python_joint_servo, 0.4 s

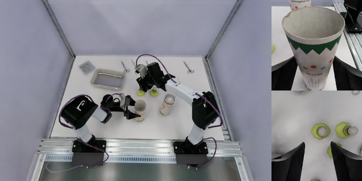R joints 34 101 77 -22 -12 -14, 367 -19 143, 45 56 -70, 80 -60 3, 51. L joints -34 98 20 79 59 0, 194 6 126, -3 -100 0, -100 3 1, 64. Camera -171 16 963, 52 1 -86, 1 -100 -1
right.servo_j([0.602, 1.758, 1.352, -0.379, -0.203, -0.247])
right.gripper.move(0.051)
left.servo_j([-0.589, 1.713, 0.342, 1.371, 1.026, -0.002])
left.gripper.move(0.064)

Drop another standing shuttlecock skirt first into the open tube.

right.servo_j([0.576, 1.818, 1.328, -0.327, -0.216, -0.234])
right.gripper.move(0.050)
left.servo_j([-0.590, 1.710, 0.345, 1.351, 1.036, -0.001])
left.gripper.move(0.050)
